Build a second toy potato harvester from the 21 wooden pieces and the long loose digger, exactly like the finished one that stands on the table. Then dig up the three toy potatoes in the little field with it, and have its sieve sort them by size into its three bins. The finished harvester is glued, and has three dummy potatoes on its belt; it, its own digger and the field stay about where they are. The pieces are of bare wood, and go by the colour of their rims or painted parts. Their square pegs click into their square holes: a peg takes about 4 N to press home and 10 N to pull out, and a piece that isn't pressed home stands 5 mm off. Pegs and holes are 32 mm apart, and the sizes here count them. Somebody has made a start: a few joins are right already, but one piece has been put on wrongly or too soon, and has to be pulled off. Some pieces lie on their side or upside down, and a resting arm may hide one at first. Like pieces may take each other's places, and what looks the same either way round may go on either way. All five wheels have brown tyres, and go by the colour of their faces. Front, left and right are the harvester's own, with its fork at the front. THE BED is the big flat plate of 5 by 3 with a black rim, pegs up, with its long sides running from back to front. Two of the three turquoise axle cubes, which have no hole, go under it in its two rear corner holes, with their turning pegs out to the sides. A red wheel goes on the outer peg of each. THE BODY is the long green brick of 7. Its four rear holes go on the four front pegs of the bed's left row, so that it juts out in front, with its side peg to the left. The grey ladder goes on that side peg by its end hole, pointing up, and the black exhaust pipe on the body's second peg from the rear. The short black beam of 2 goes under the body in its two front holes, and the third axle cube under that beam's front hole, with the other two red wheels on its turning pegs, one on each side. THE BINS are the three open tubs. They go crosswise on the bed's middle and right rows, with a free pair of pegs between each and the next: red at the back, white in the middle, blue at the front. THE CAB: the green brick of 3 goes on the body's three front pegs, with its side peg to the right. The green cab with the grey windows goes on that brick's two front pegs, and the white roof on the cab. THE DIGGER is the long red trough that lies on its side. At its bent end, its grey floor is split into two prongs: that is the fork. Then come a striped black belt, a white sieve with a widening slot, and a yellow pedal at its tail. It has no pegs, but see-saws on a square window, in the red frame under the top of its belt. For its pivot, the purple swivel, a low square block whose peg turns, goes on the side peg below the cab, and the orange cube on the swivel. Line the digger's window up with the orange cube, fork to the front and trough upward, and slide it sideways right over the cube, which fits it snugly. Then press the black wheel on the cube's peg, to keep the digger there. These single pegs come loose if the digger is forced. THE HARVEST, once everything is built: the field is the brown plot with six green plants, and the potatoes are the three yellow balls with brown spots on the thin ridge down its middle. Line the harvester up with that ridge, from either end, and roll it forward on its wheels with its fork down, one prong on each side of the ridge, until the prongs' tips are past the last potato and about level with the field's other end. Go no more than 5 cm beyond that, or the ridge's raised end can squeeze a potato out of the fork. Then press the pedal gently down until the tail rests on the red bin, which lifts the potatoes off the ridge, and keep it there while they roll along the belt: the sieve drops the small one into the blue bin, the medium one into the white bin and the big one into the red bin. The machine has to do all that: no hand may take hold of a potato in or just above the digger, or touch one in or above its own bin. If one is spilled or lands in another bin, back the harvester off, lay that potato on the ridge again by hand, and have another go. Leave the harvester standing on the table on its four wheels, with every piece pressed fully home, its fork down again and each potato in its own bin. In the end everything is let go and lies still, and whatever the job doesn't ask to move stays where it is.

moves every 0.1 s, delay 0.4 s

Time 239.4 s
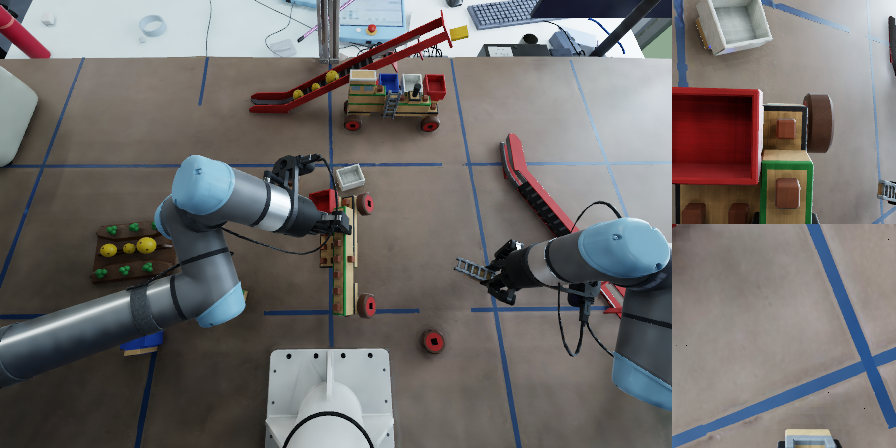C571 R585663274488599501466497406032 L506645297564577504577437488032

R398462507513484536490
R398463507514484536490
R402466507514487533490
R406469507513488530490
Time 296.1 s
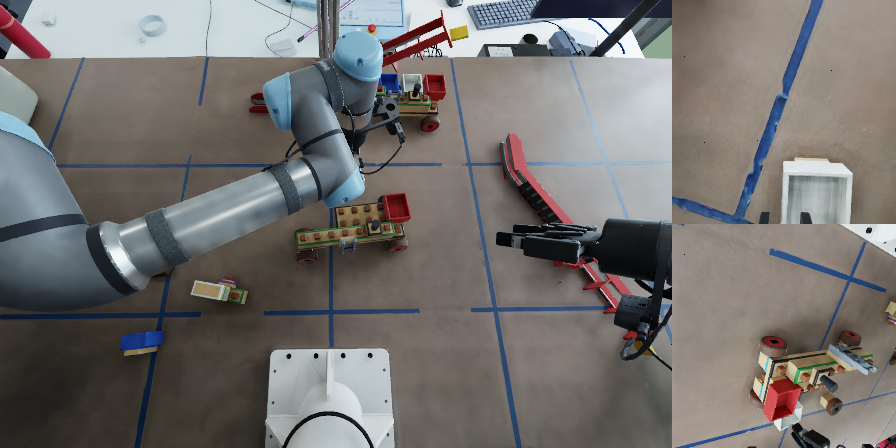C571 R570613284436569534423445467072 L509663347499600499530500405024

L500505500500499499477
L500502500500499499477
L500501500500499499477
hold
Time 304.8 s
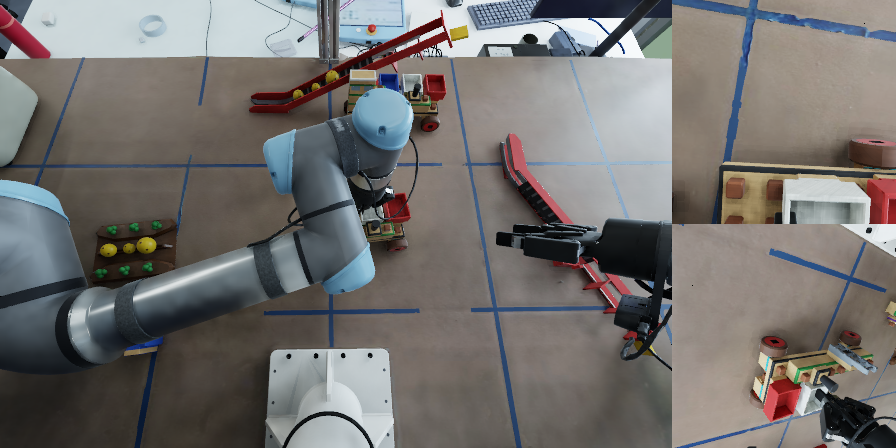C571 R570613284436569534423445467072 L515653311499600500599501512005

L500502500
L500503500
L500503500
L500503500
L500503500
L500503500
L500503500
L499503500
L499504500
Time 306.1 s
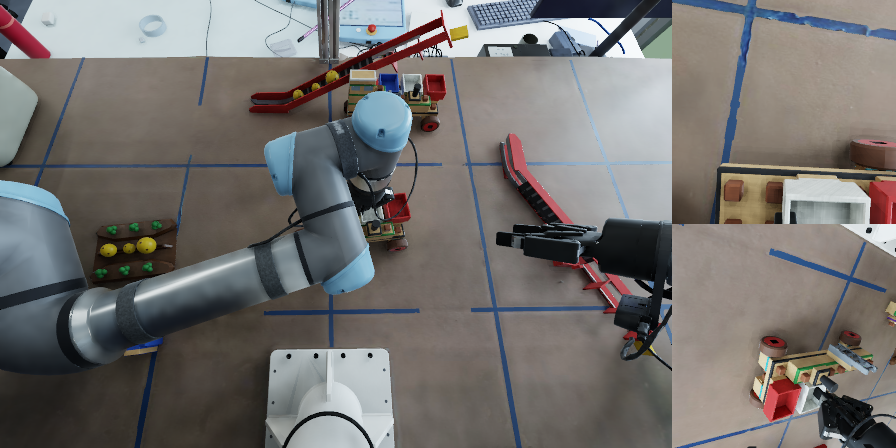C571 R570613284436569534423445467072 L515654311500600500599500512005

L499502500
hold
hold
hold
hold
hold
L499502499
L499502499
L499502499
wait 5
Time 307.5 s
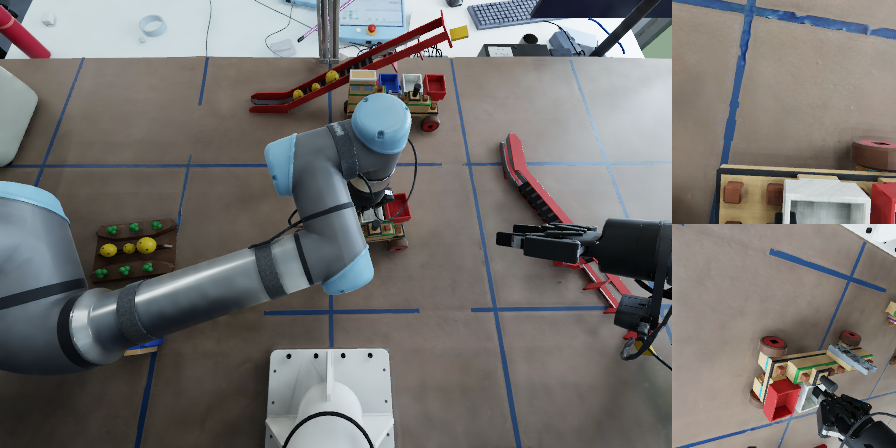C571 R570613284436569534423445467072 L515655311500600500599500512005

hold
L499502500
L499502500
L499502500
hold
hold
hold
hold
L499502500
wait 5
L499501500
L499501500
L499501500
hold
hold
L499501500500500500520
L499501500500500500520
L499501500500500500520
L499501500500500500520
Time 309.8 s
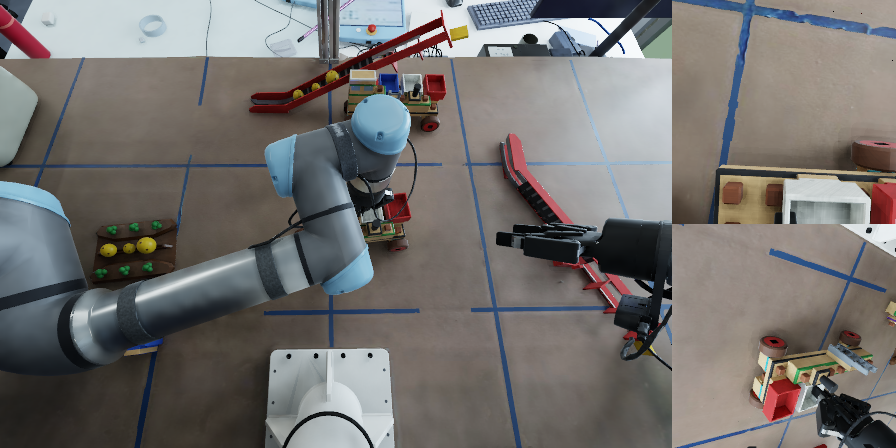C571 R570613284436569534423445467072 L515655311500600500599500512005

L500500500500500500511
hold
hold
hold
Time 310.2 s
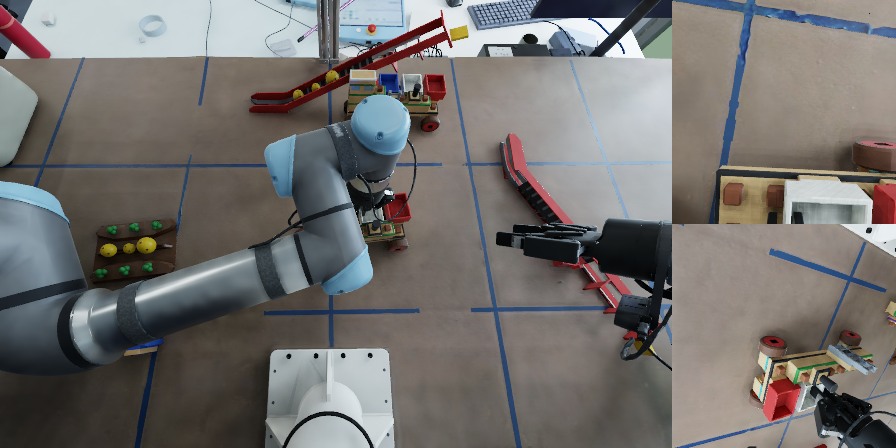C571 R570613284436569534423445467072 L515655311500600500599500512025

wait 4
L500489500
L500478500
L502463498500501499500
L504450497500502499500
L510438487500506499500
L516430478500509499500
L522438469500511499476
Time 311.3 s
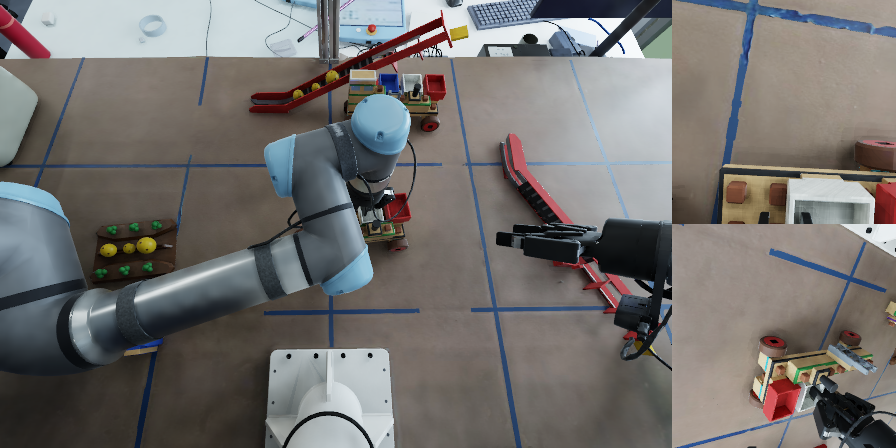C571 R570613284436569534423445467072 L515653311499600500599501512025

L525448462500511499476
L521474468500509500476
L515496477500506500490
L509511487500503500487
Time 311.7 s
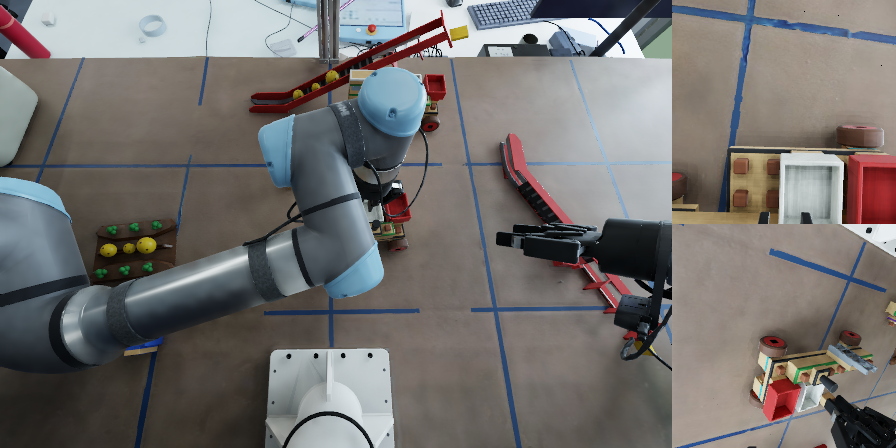C571 R570613284436569534423445467072 L517639308500600500600500507025

L505519493
L503517497
L501513499
L499509499
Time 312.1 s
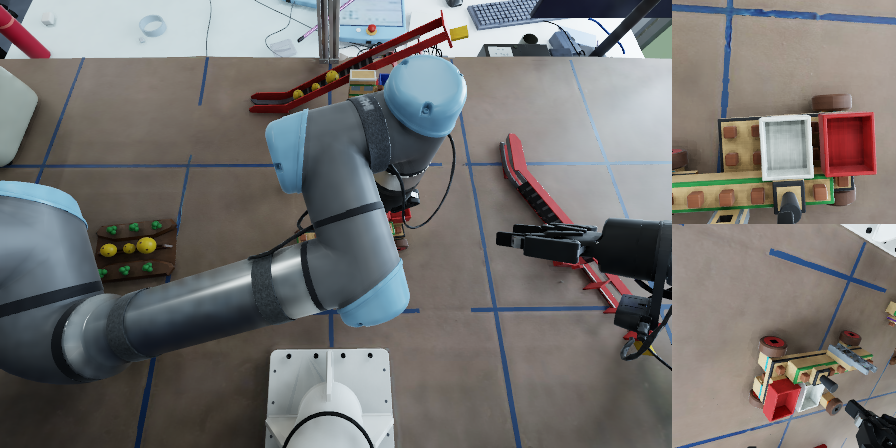C571 R570613284436569534423445467072 L522633300500600500600500501001

L499505500
L499503500
hold
hold
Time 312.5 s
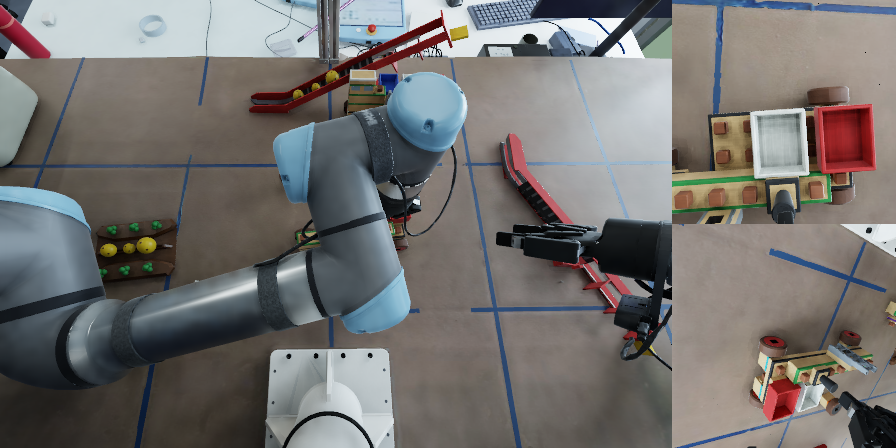C571 R570613284436569534423445467072 L523637300500600500600500500001

hold
hold
hold
L500500500
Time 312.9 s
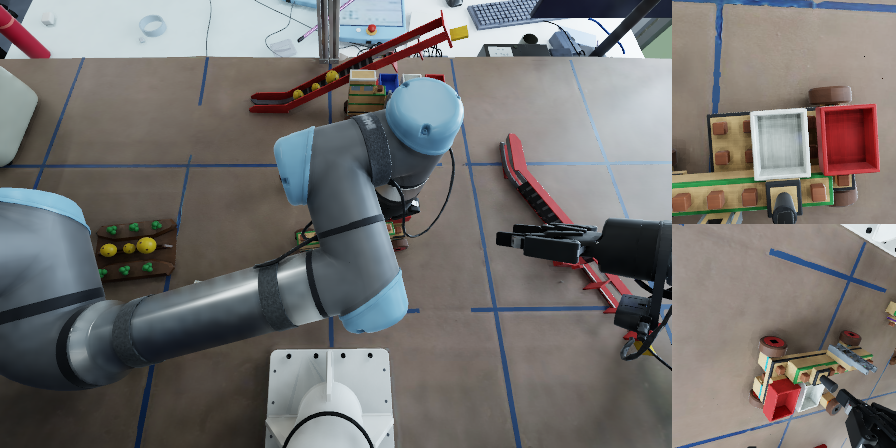C571 R570613284436569534423445467072 L523638300500600500600500500001

L500501500
hold
L500502500
L500503500
L500503500
L500504500
L500504500
L500504500
L500504500
L500504499
L500504499
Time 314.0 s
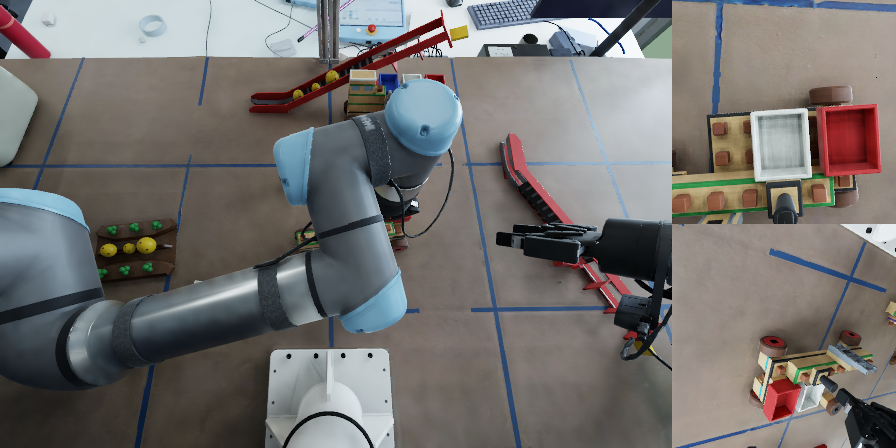C571 R570613284436569534423445467072 L523638300500600500600500500001

L500503499
L500503500
L500502500
L500502500
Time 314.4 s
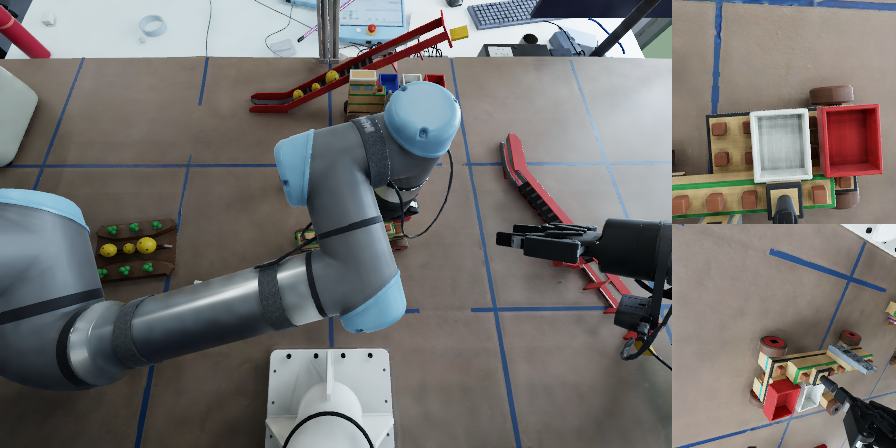C571 R570613284436569534423445467072 L523639300500600500600500500001

L500502500
L500502500
L500502500
L500502500
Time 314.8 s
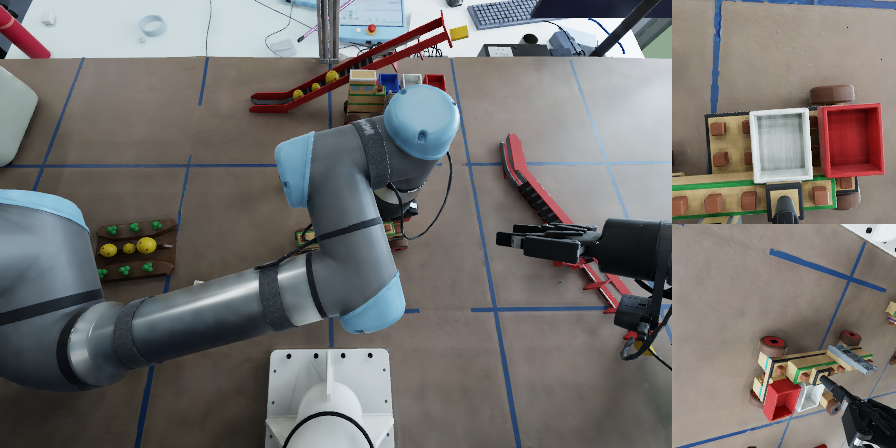C571 R570613284436569534423445467072 L523640300500600500600500500001

L500502500
hold
hold
hold
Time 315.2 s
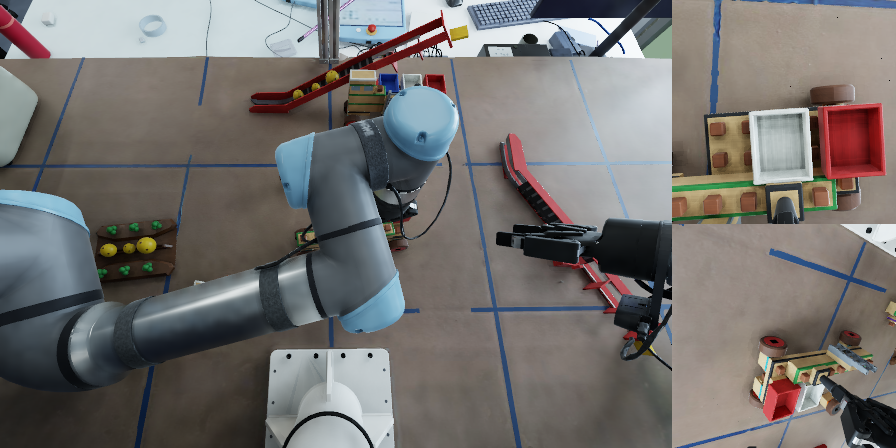C571 R570613284436569534423445467072 L523640300500600500600500500001

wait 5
L499490500
L499480500
L497466499499500500540
L497452499499500499540
L476445493496500499540
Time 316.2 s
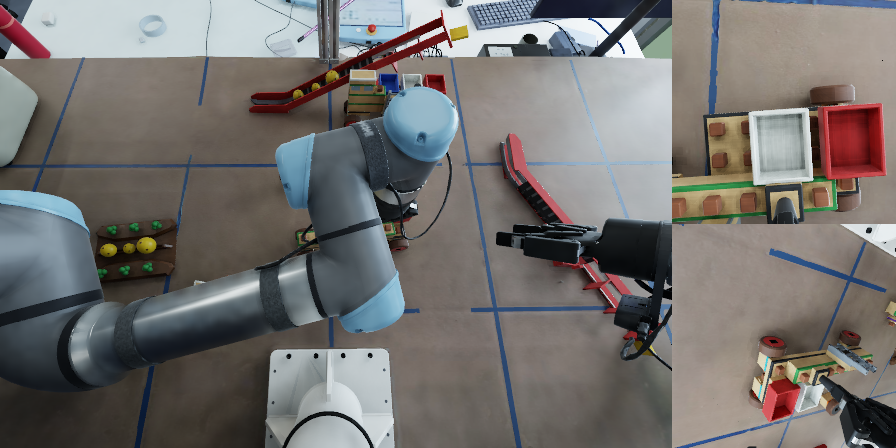C571 R570613284436569534423445467072 L523640300500600500600500500001

L456443485494500499540
L432451477491499498540
L414462470489498498540
L403472466486498498533
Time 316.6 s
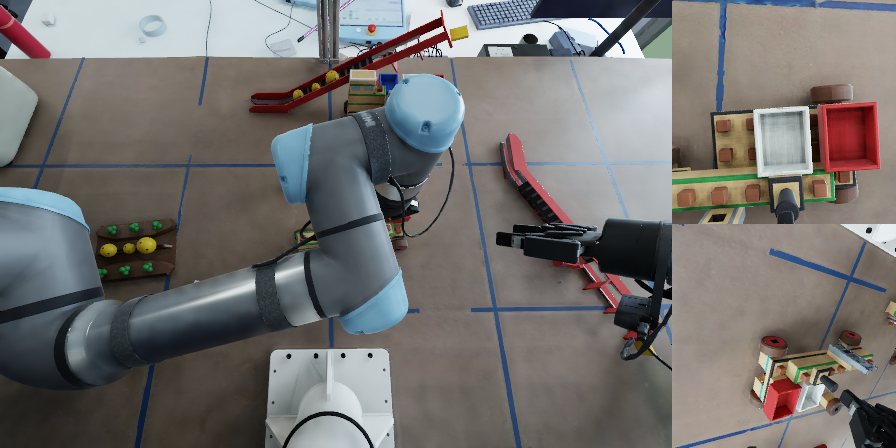C571 R570613284436569534423445467072 L522633299500600499600500500012

L396479464485498498532
L393485463483498498523
L392489462482497498510
L392492461481497498500
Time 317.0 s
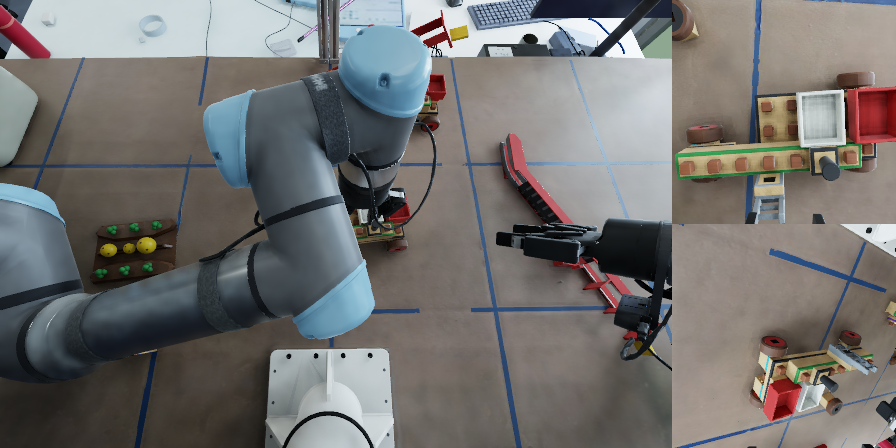C571 R570613284436569534423445467072 L505623293501600491600499501049

L392494461481497498500
L392497461480497499500
L392500461480497499500
L392504461480497499500
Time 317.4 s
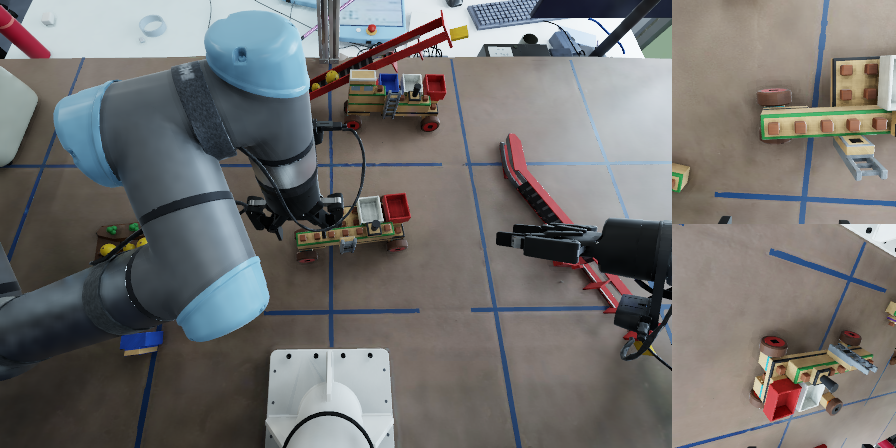C571 R570613284436569534423445467072 L480620284503597477600498503073

L393507461480497498500
L394512461480497498500
L395517462480497498500
L398526463481497499500
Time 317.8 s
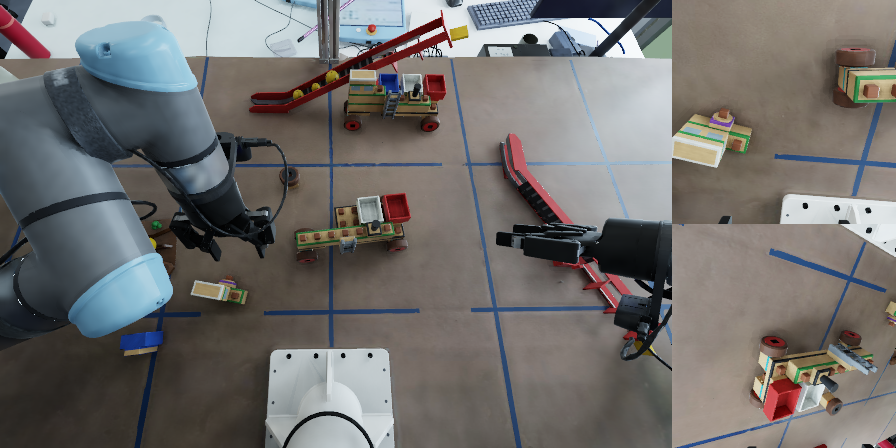C571 R570613284436569534423445467072 L453621275504592461600498506073

L400534464482498499500
L408543466484498499500
L414551468485498499500
L428554471487498499500
